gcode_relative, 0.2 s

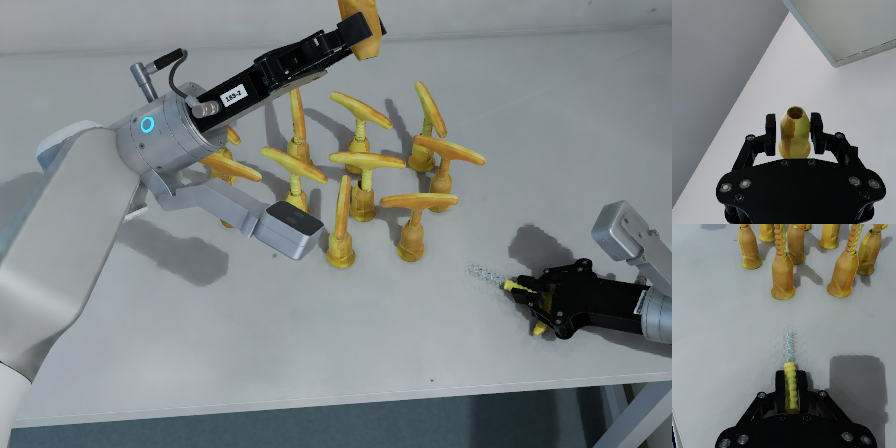R 585 -218 18, 42 77 -48, 88 -48 -1, 10. L 586 -20 413, 12 -83 54, 68 -32 -66, 29. Camera 149 1 870, 52 -1 -85, -1 -100 1

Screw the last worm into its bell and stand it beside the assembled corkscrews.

T1 G91 G1 X-3.5 Y7.7 Z33.9 A-0.8 B-2.6 C-2.0 S0.0
T2 G91 G1 X0.0 Y0.0 Z0.0 A0.0 B0.0 C0.0 S0.0
